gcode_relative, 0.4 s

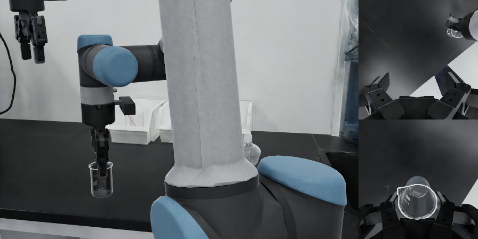R 306 117 70, 0 0 -100, -91 -42 0, 52. L 340 285 316, 2 0 -100, -67 -74 -1, 85. Camera -535 -212 411, 95 16 -25, 17 -99 0

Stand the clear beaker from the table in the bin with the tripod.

T1 G91 G1 X9.2 Y-4.2 Z34.7 A0.0 B0.0 C0.0 S12.4
